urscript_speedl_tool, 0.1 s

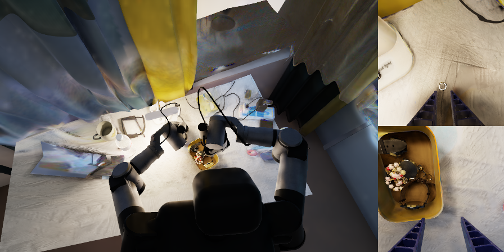R 123 1197 322, 6 100 3, 89 -7 45, 50. L -75 1279 499, 5 83 55, 100 0 -9, 20. Camera 1308, -1 93 36, 100 1 0

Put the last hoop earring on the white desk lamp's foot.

speedl(in_tool([-0.010, 0.010, -0.009, 0.00, 0.00, 0.00]), a=5) # right
rq_move(130) # right
speedl(in_tool([0.000, 0.000, 0.000, 0.00, 0.00, 0.00]), a=5) # left
rq_move(203) # left
